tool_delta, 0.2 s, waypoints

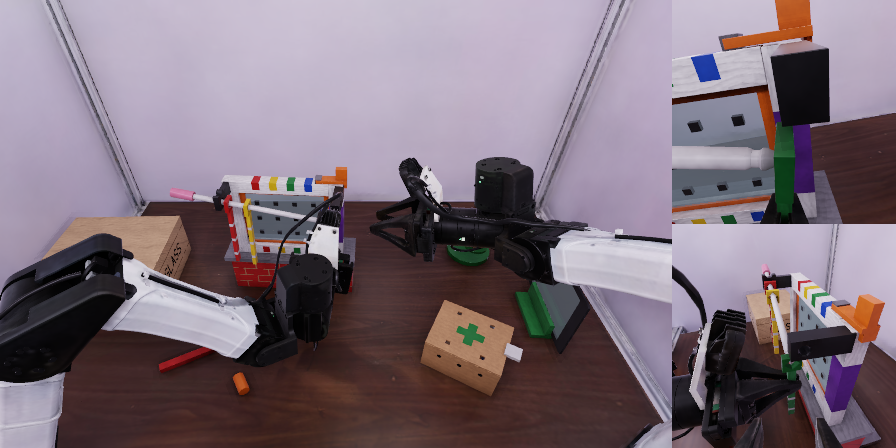R 68 393 479, -92 19 33, 34 -1 94, 33. L -23 463 511, 12 3 99, 98 14 -12, 6. Camera 663, -1 64 77, 100 1 0

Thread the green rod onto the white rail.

R500500500500500500501 L499494498504499501494
